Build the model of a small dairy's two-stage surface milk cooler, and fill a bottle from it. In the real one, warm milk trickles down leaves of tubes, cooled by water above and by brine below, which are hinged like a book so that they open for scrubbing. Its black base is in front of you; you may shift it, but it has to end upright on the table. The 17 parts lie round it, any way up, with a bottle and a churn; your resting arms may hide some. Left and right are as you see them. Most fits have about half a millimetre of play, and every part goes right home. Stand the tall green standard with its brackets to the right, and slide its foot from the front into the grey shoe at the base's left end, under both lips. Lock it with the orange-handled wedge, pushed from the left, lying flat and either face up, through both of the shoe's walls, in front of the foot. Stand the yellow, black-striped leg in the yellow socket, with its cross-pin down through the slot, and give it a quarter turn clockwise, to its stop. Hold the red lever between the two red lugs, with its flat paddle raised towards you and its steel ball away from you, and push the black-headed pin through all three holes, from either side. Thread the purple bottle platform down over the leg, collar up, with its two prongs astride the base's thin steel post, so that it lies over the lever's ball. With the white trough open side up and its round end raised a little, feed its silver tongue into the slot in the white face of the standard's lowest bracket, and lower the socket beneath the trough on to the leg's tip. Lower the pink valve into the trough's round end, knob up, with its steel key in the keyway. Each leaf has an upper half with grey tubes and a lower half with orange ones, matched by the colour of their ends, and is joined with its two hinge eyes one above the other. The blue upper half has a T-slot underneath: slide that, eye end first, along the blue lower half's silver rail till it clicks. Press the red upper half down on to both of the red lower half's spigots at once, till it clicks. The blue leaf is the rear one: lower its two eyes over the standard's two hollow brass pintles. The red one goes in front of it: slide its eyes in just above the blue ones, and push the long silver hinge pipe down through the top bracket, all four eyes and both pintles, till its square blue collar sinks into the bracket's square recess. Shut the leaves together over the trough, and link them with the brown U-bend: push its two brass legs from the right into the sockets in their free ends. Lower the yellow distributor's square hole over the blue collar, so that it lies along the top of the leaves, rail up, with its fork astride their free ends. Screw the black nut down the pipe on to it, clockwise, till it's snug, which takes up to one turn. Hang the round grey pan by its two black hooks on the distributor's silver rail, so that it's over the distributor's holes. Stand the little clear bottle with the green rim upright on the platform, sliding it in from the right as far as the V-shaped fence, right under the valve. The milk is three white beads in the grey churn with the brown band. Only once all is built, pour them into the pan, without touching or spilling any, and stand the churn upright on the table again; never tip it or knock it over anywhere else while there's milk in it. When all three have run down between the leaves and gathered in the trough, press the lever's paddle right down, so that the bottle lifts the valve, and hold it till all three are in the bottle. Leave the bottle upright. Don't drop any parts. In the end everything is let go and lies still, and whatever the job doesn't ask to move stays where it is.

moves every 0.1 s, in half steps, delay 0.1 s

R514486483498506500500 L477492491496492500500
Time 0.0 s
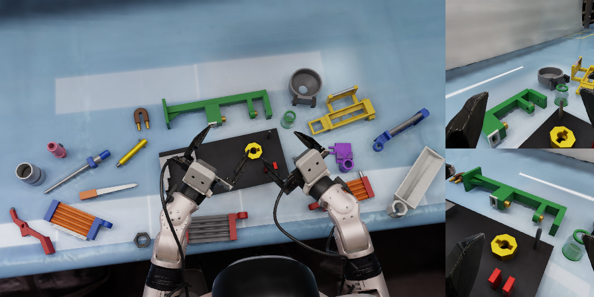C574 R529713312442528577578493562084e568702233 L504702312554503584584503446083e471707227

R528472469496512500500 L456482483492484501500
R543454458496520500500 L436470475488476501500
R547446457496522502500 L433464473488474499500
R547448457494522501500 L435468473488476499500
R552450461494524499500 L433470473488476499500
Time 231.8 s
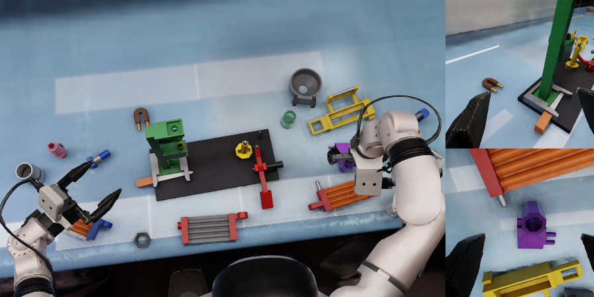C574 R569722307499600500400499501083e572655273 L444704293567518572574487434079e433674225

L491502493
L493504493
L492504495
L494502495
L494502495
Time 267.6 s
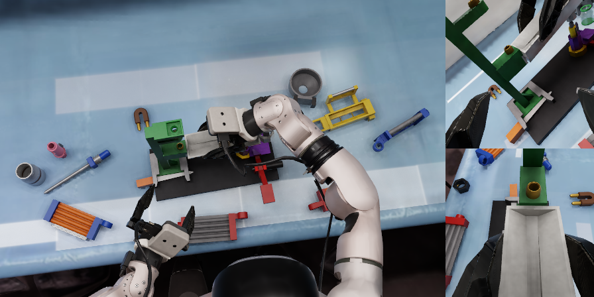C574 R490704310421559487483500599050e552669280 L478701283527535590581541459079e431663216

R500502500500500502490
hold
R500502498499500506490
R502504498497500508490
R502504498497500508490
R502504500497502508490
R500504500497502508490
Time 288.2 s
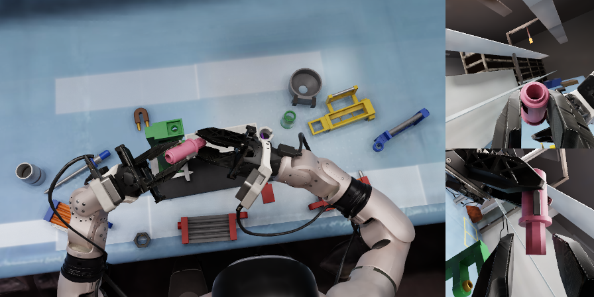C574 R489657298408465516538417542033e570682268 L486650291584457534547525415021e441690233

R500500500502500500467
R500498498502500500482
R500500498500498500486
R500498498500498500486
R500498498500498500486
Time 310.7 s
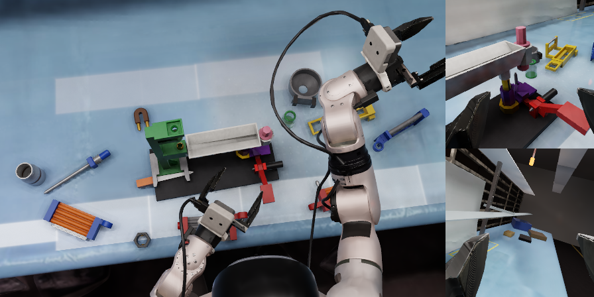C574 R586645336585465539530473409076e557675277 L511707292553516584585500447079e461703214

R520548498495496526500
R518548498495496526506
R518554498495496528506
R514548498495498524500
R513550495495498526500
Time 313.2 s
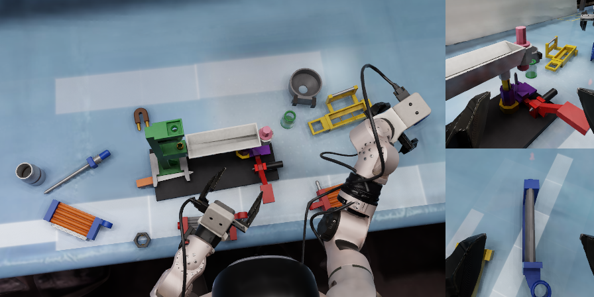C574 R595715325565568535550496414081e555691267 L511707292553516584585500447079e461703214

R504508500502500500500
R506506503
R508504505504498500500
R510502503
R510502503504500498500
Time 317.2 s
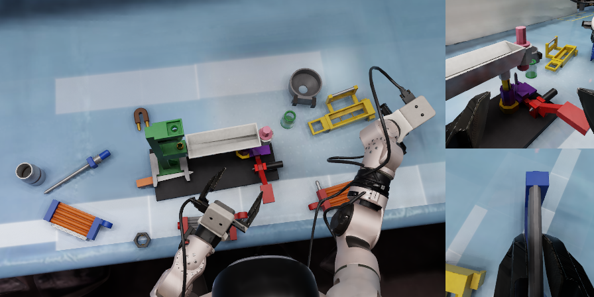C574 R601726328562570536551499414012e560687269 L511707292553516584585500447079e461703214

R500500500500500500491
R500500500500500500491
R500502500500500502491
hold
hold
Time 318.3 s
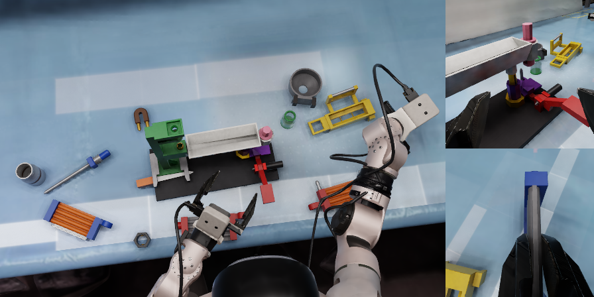C574 R601722328562570536551499414010e561687269 L507707290549518586587502450079e460702211

R474450483502480500491 L433482491512484515500
R466464480502478500491 L433480491512482515500
R461478474500474500491 L425480490512480517500
R459480471500470500491 L421480487512480517500
R457482471500470500491 L419478487512480519500
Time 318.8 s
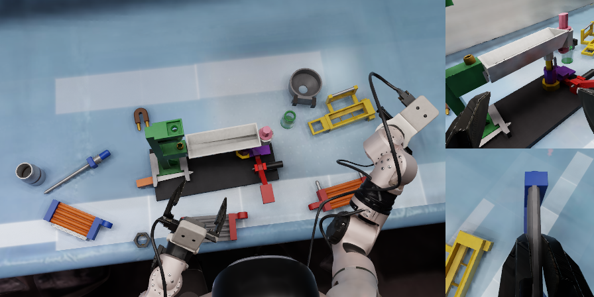C574 R595713323555570545564499423010e559692265 L491706287534518592592515463079e455695202

R451486470500470500491 L417476487514480520500
R449490468500470500491 L417478487514480520500
R445494468500470500491 L417478487514480520500
R439498465500468500491e506526462 L413484486512478521500
R435500467502468500491 L415486487510480521500
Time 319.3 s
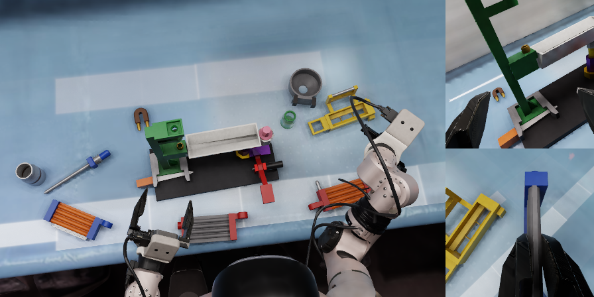C574 R585710316545570555579498438010e557696260 L474702283517514598594529479079e452687194

R423502471502466502491 L417486487510480521500
R417502471504466502491 L415486485510480521500
R413508468502466502491 L413486482510478521500
R413508468502468502491e562504432 L421488483508480519500
R407512470499470506491e542502448 L429490486506482517500
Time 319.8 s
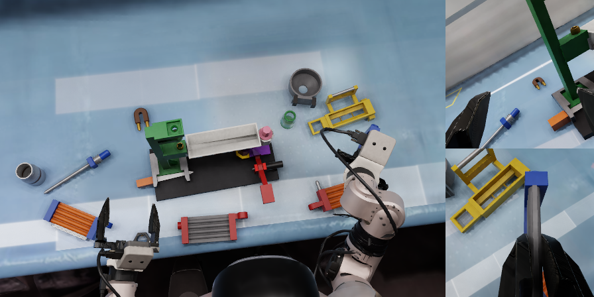C574 R571711308533569564590496457010e561701249 L457700280501509600590542495079e452682190

R399518469499472510491 L433490487506484517500
R436512477499484506491 L451494491505488513500
R444514476500484504491 L459496491503490508500
R443518470498484502491 L463496492501490508500
R435522467498482502491e491510471 L461496490501490508500
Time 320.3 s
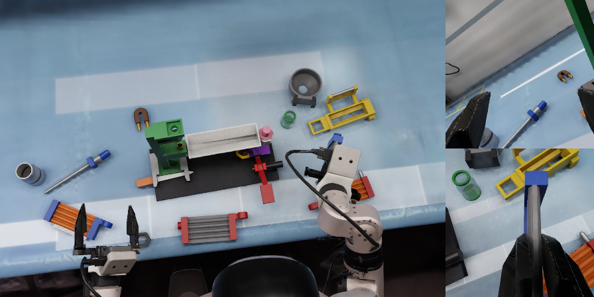C574 R555714303519569569597499474010e564702242 L447699278492504600587550505079e453681189

R456514477500486500491e502502480 L469498493501492506500
R466514480500490500491 L477498493502494504500
R466516480500492502491 L484498496
R466518480498492502491 L488498497
R472516483498492502491 L488500497
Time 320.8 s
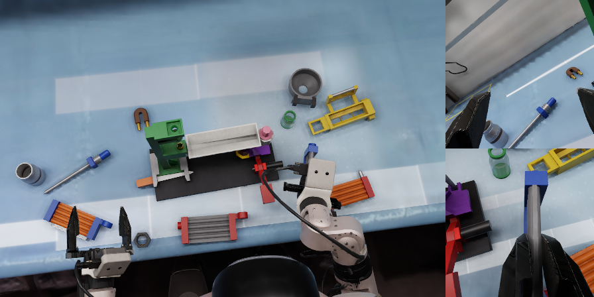C574 R544716298511569571599499485010e563704238 L444698277489503599585551508079e453681188

R479514486498494502491 L488500497
R487516489 L490500497
R491518491 L494500499
R495522491
R495522491498500502491
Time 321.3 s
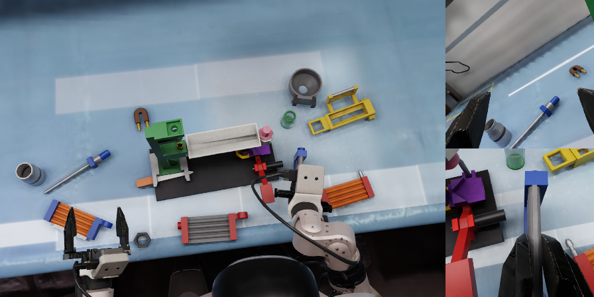C574 R540719297508569572599499490010e561704236 L443698277488503599585552509079e453681188

R497522492
R497516494
R501512494
R501508494
R503508494
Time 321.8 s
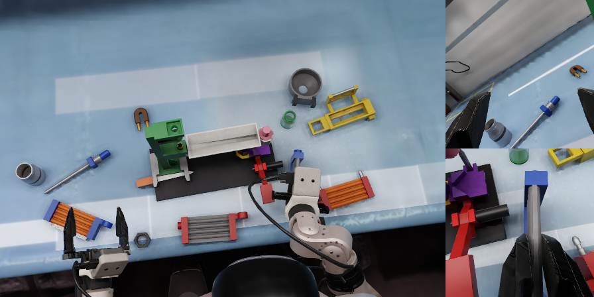C574 R539721296507569572600500491010e561704234 L442698277488503599585552509079e453680188

R503508494
R503508494
R503504494
R502502498
hold
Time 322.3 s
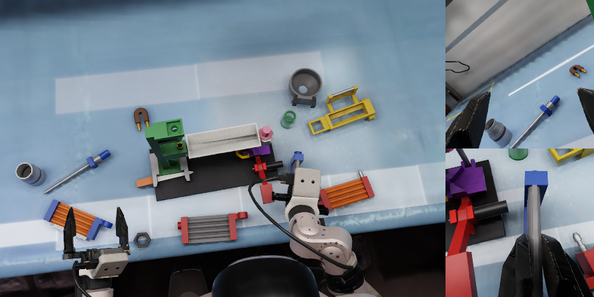C574 R539722296507570571600500490010e561705233 L442698277488503599585552509079e453680188

hold
hold
hold
R500506500
R500512500
R500514500
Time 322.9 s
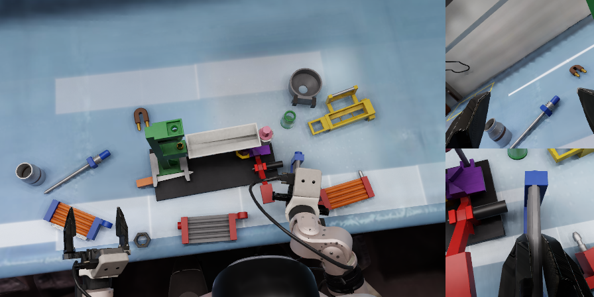C574 R540723296507570571599500489010e561705233 L442698277488503599585552509079e453680188

R500514500
R500516500
R502512500
R500506500
hold
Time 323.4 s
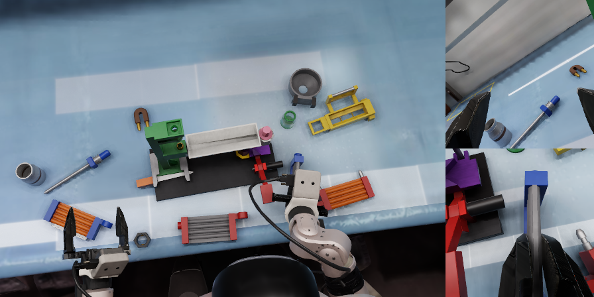C574 R540725296507570571599501489010e561704231 L442698277488503599585552509079e453680188

hold
hold
R500502500500500498516
R500502500500500498516
R500502500500500500512
hold
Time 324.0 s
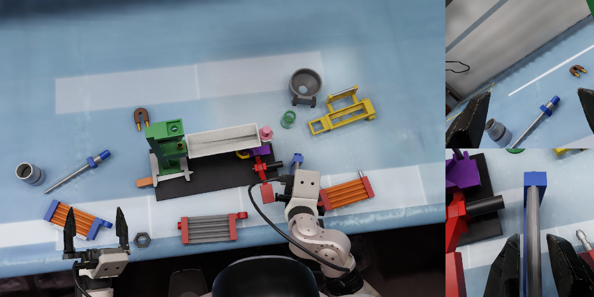C574 R540725296508569571599500489023e561704231 L442698277488503599585552509079e453680188

hold
hold
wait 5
R500486486
R499470472
R494460463
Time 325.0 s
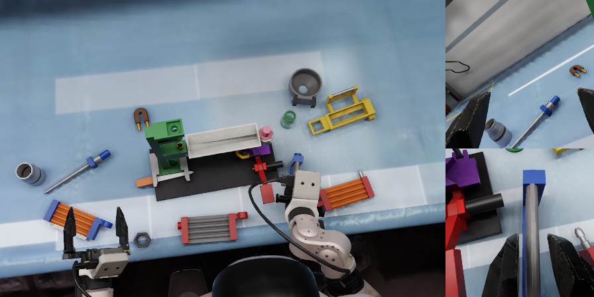C574 R540725294508570571599500489024e561704231 L442698277488503599585552509079e453680188

R492458463
R495474475
R495486489
R496496496
R496498498
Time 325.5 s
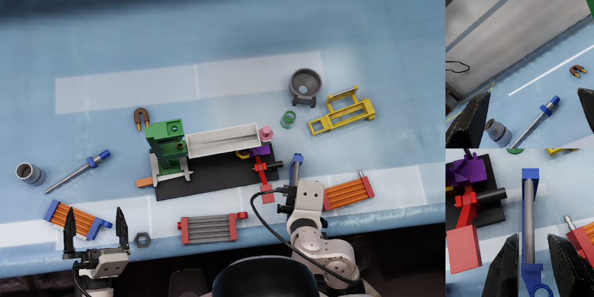C574 R540719289508570571599500489024e560705229 L442698277488503599585552509079e453680188

R496498500
R496500500
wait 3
R480488516506488503500
R462478532513476505500
R445470540517466506500
R443470540518462504500
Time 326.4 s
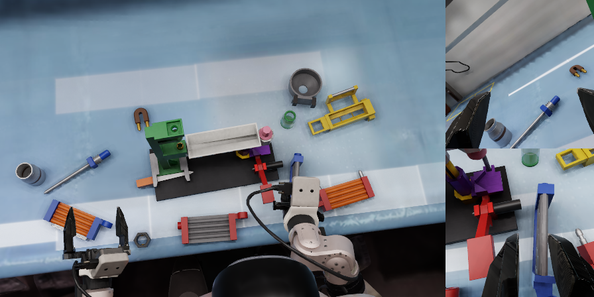C574 R535716293499565576600503498024e560704233 L442698277488503599585552509079e453680188

R440466538518460502500
R442468534516460500500
R442466530516460500500
R447466528516462498500
R451464527517462496500
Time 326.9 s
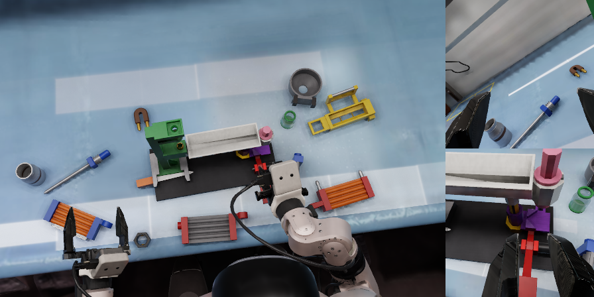C574 R521707301473553580595503530024e562702245 L442698277488503599585552509079e453680188

R453462527517462494500
R457460525517462492500
R461458524517462492500e522456557
R469454527517462490500e526448555
R471448529517464490500
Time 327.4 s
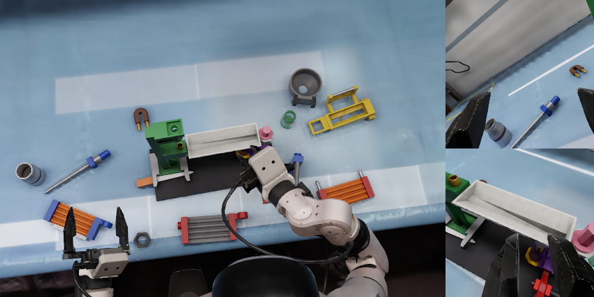C574 R511697306450544575581492558024e565695257 L442698277488503599585552509079e453680188

R474438531519466490500
R484430534519466490500
R496412540521468492500
R501394542523468496500
R506380541524466503505
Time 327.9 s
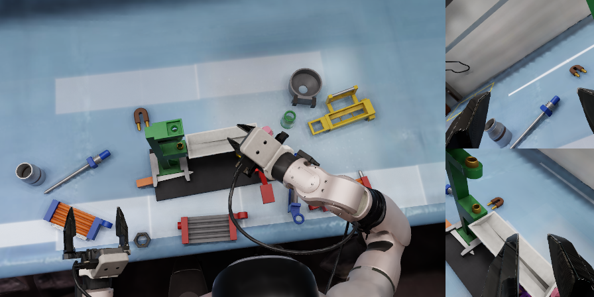C574 R505682311432539562558476578024e570680268 L442698277488503599585552509079e453680188

R510374539523466509505
R511390531521466512500
R509406525521464514500
R508436517521462508500
R509456513522462504500
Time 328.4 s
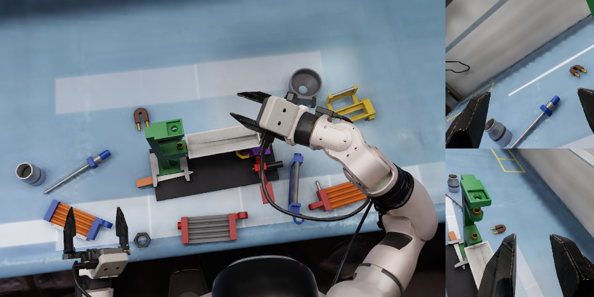C574 R506663316415529543534468588029e574667271 L442698277488503599585552509079e453680188

R509486507520462498500
R508504501519462494500
R507524495519462488500
R507538491518464484500
R508550485516464482500
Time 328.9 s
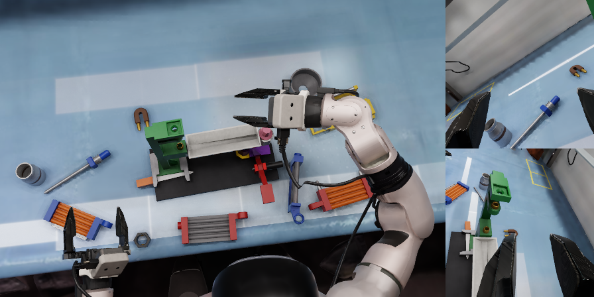C574 R506666315406530517504459591029e572668272 L442698277488503599585552509079e453680188

R510560481512464479500
R512564479510464479505
R517564478510466479505
R513538487509480487500
R518536486510478485500
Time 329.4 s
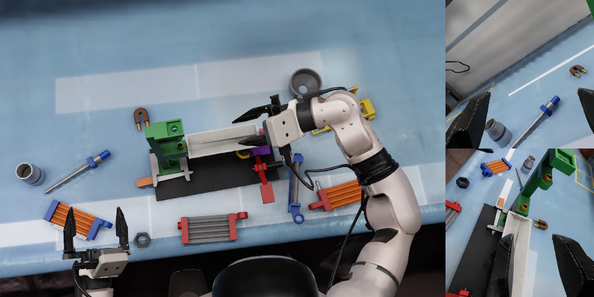C574 R507681308411544493471456585033e569671273 L442698277488503599585552509079e453680188

R520544480510472481500
R527556477511468477500
R531556475511466475500e495490506
R535556474511466475500e495486508
R537552472509466477500
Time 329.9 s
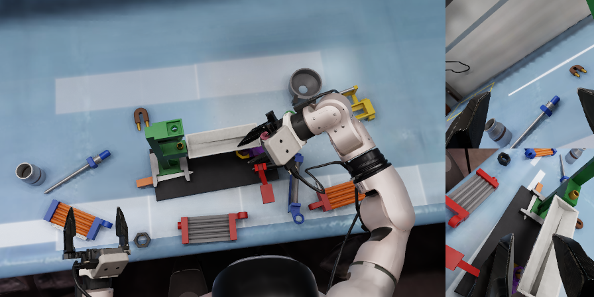C574 R511695302424559475445460573033e567672274 L442698277488503599585552509079e453680188

R541548474507466477500
R543546478509466477500
R546546481509466475500
R548540483509466475500
R552538484507466475500
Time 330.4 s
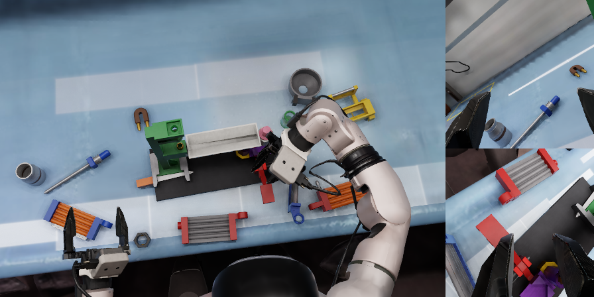C574 R520708294447574458420471552033e565671275 L442698277488503599585552509079e453680188

R556538484507468475500
R558536486507468477500
R553530490507468477500
R536516500506480485500
R534512504505484487500
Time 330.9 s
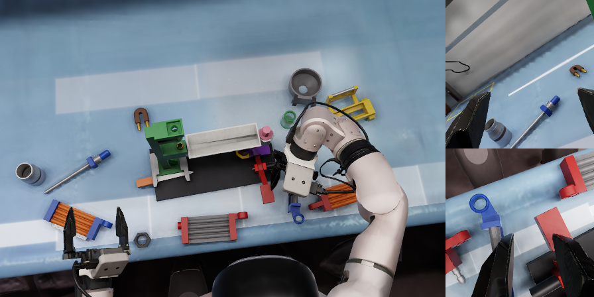C574 R531717289475582449405488527033e562667278 L442698277488503599585552509079e453680188

R532510505505484489500
R530508505507484489500
R525506507507488491500
R519506508507492493500
R513506509509494495500
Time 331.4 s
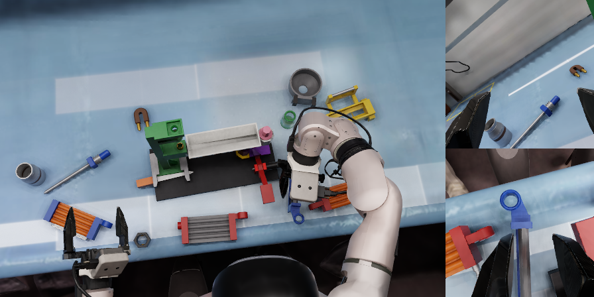C574 R537721286489584446401496515033e559666279 L442698277488503599585552509079e453680188

R511508509506498497500
R509508507506498497500
R509508507506498497500e491486505
R509504509506498497500e489482507
R509500511506500497500
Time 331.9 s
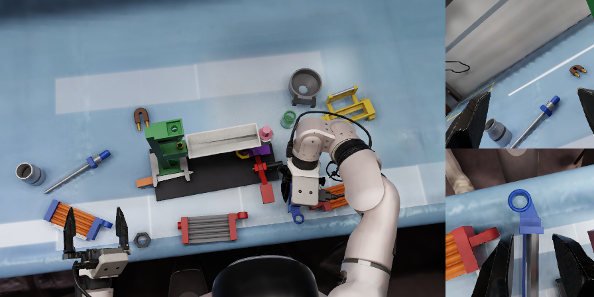C574 R539724285494584447400499510033e558667279 L442698277488503599585552509079e453680188

R503496512506504501500
R500492516508502501500
R502492518508502501500
R502492518508502501500
R502494514506502501500
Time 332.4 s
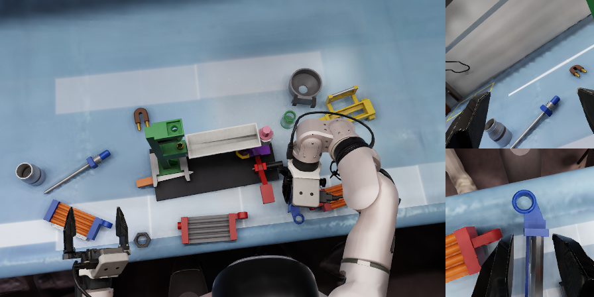C574 R539724285494585447400499510033e557665279 L442698277488503599585552509079e453680188

R499494508
R499496506
hold
hold
hold
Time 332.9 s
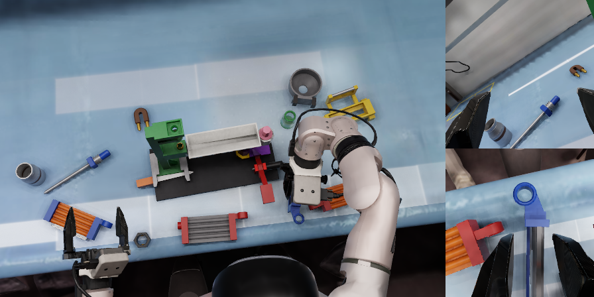C574 R539724286494586449401499510033e558665279 L442698277488503599585552509079e453680188

hold
R497512492
R498524486
R502528484
R504526486
R501520488
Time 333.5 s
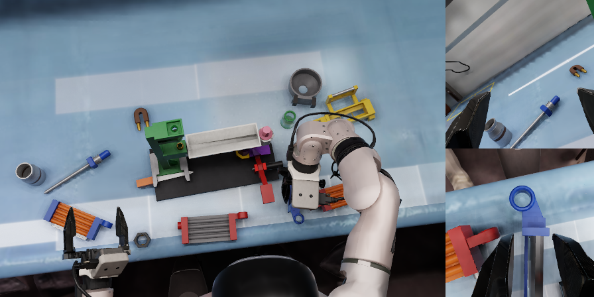C574 R539727285493586449401498510033e558665279 L442698277488503599585552509079e453680188

R501518488
R501514490
R503514490
R503514490
R503516490
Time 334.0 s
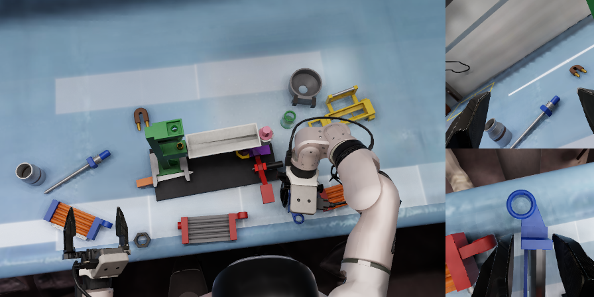C574 R538729283493586449401498510033e558666279 L442698277488503599585552509079e453680188

R503512492
R503508494
R500504496
R502504498
R502504498
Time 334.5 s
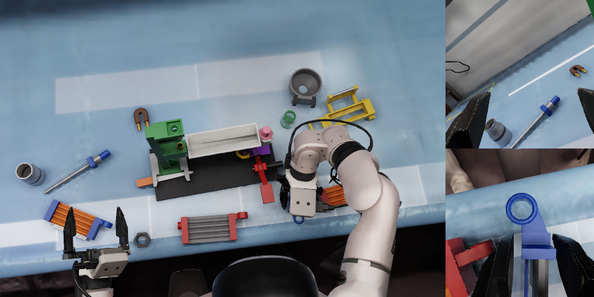C574 R538731282493586449401498510033e558667279 L442698277488503599585552509079e453680188

R502502498
hold
hold
R500500498500500500467
R500502498500500500467
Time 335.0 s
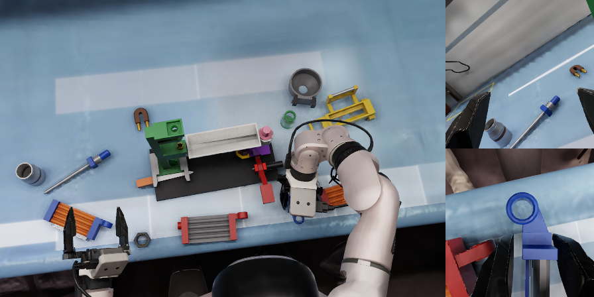C574 R539731282493586449401499510026e558667279 L442698277488503599585552509079e453680188

R502502500502500498482
R502500500502500498482
R502500500500502498482
hold
hold
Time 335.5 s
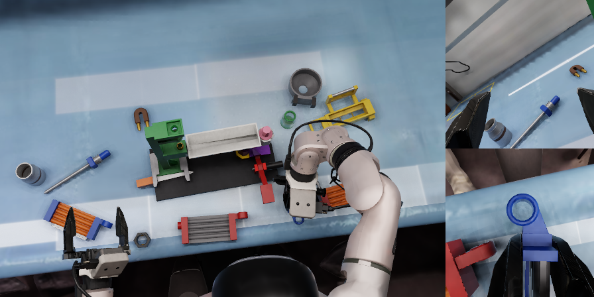C574 R538731282494586450401499511019e559666279 L442698277488503599585552509079e453680188

hold
hold
hold
L527502513496512502500
L551504528493526505500
L574506536491536507500
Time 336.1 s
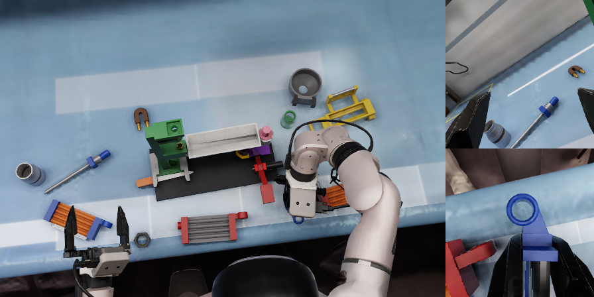C574 R538731282493586450401499511019e559666279 L444698278491504600585553505079e452681189

L581510535491540511500
L558510520491528507500
L561510517491530509500
L570510518491534513500
L580510519490540519500
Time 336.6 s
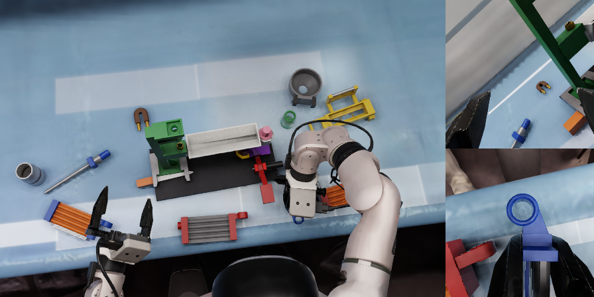C574 R538731282493586450401499511019e559666279 L458699284516510598579558481079e447681195

L579512513488540521500
L574514506488540521500
L570514504487538523500
L564518499487536525500
L559520494489536529500
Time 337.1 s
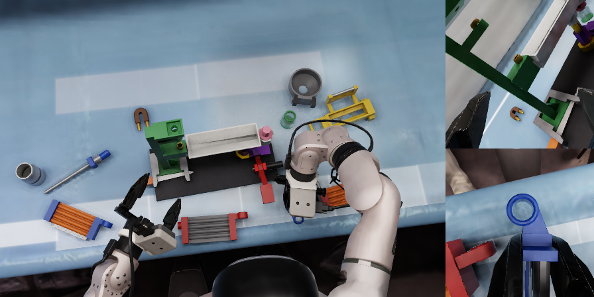C574 R538731282493586450401499511019e559666279 L474701287542523588559567455079e440681203

L551522492489534531500
L543522489489532531500
L536524488488530533500
L528526485488528535500
L518528486488526537500
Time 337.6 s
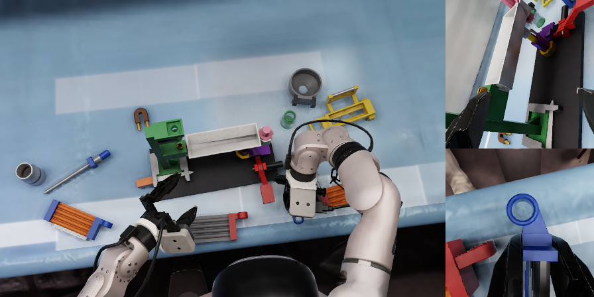C574 R538731282493586450401499511019e559666279 L484706286555541573528572437079e436679212

L512528485488524539500
L502530486487520541500
L494530485487518541500
L483530486487514543500
L475530487487514543500
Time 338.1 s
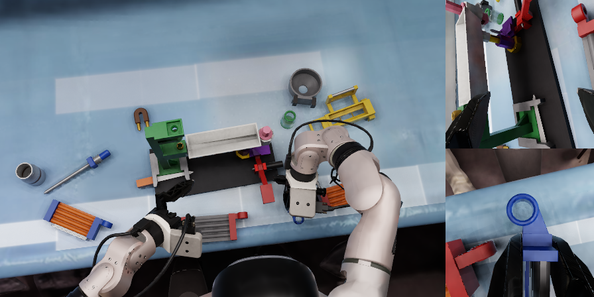C574 R538731282493586450401499511019e559666279 L485711282551564558495569428079e433676219

L467530488487510545500
L459530489485508545500
L451526491485504545500
L445524490485500547500
L441522490487498547500
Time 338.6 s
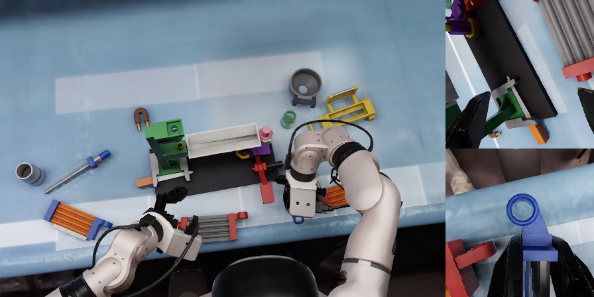C574 R538731282493586450401499511019e559666279 L478718279531583546469554422079e432673225

L437520491487496545500
L431518488485494545500
L429516490485492545500
L425512490485488547500
L425508490487486547500
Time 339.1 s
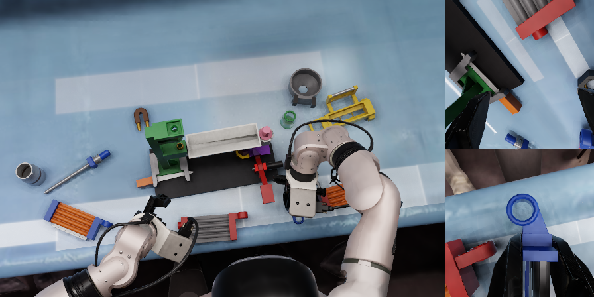C574 R538731282493586450401499511019e559666279 L465722276501594534456531416079e432672228

L425504488487484545500
L427500488489484543500
L450496495495490530500
L456494497497490526500
L458494497497490524500
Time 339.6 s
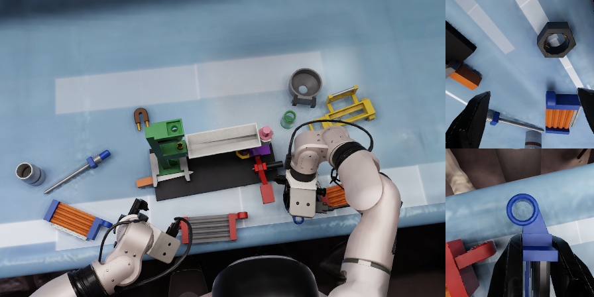C574 R538731282493586450401499511019e559666279 L452723272471593523458509410079e432672231

L458492499497490524500
L466494502500492520500
L471498505500494514500
L477504508503494510500e498486514
L479504508503496508500e498484514
